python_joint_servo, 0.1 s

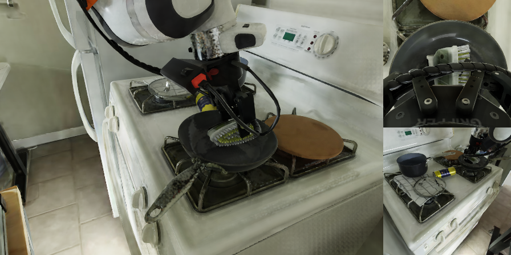R joints -11 1 5 -133 -19 149 20, 570 -86 86, 25 -20 -95, -23 -96 14, 65. Camera 234 -372 351, 51 68 -53, 81 -59 3
arm.servo_j([-0.196, 0.012, 0.082, -2.324, -0.338, 2.593, 0.350])
arm.gripper.move(0.065)

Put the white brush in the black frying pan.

arm.servo_j([-0.202, 0.015, 0.072, -2.374, -0.405, 2.663, 0.412])
arm.gripper.move(0.025)
